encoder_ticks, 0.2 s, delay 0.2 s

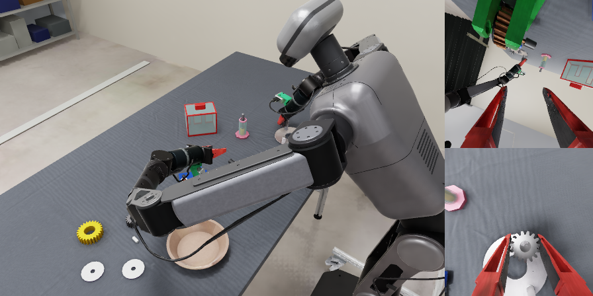R joints 4 106 -40 -66 -77 94, 321 -389 52, 45 -15 -88, -28 -96 2, 42. L joints -16 138 -80 -54 39 -110, 379 48 164, -20 -93 -32, 95 -10 -30, 55. Camera -140 808 906, 42 -66 -63, -84 -54 0
2089,3251,1596,1293,1170,3120,42,1863,3622,1133,1428,2488,799,55

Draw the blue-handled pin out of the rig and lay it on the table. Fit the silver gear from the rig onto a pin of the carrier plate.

2059,3243,1603,1246,1180,3140,0,1863,3622,1133,1428,2488,799,56
